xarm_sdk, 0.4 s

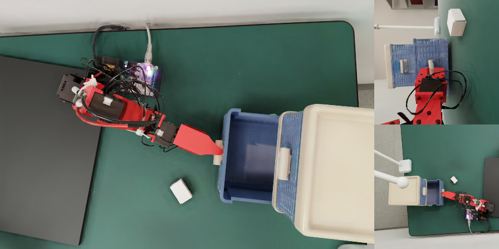R 189 -45 33, 97 -23 -7, -6 3 -100, 8. Camera 167 -31 432, -5 4 -100, 98 17 -5
arm.set_servo_cartesian([189.4, -44.8, 33.4, -94.0, 1.0, -103.4])
arm.set_gripper_position(93)

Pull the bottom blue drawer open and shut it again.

arm.set_servo_cartesian([182.8, -45.5, 31.5, -93.7, 1.0, -103.6])
arm.set_gripper_position(0)
